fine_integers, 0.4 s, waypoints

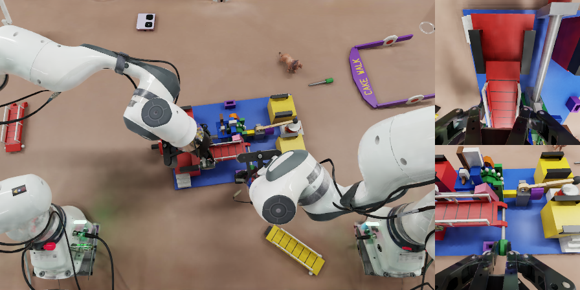R 173 -91 87, 49 6 -87, 14 -99 1, 17. L 226 36 103, 4 -36 -93, 99 15 -1, 52. Camera -94 15 1027, 35 1 -94, 1 -100 -1
17297,-9063,8707,-30056,-2157,-7954,1727,22618,3636,10302,18525,21622,-3572,5204

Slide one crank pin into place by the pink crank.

17652,-9202,9155,-30025,-2114,-8037,27,22573,3551,10391,18519,21605,-3647,1224
